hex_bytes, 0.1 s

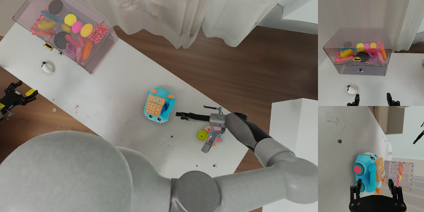R 105 1012 62, -90 41 14, -39 -91 14, 68. L -531 867 164, 41 57 71, 86 0 -50, 69. Camera 1123, 0 99 11, 100 0 0

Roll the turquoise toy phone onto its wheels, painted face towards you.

8058017E2800800800003800800800800800800000
